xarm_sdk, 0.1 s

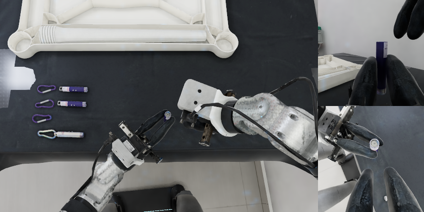R 266 -95 172, 22 52 -83, 91 -41 -1, 13. L 277 -50 134, 55 -76 35, -81 -59 1, 12. Camera 149 -8 719, 26 -5 -96, -11 -99 3
right.set_servo_cartesian([266.5, -94.7, 171.9, -179.1, -34.3, 65.1])
right.set_gripper_position(137)
left.set_servo_cartesian([277.0, -49.5, 134.4, 1.4, -69.7, 124.6])
left.set_gripper_position(126)

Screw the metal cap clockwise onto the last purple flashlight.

right.set_servo_cartesian([263.7, -107.2, 165.2, -179.5, -34.9, 65.0])
right.set_gripper_position(149)
left.set_servo_cartesian([277.2, -49.4, 134.6, 1.4, -69.6, 124.7])
left.set_gripper_position(0)
